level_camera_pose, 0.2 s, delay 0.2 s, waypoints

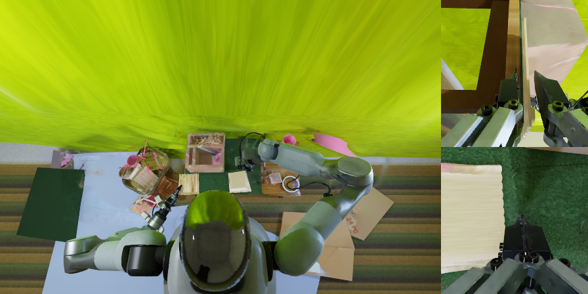R 85 1227 356, -41 91 -2, -9 -1 100, 0. L -224 1242 259, 54 0 84, 0 -100 0, 16. Camera 1243, -1 93 37, 100 1 0
R521807339459591498491499600000 L444810315554500584500400500016

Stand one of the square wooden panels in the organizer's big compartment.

R521808337459591497491499600000 L444810315554500584500400500000
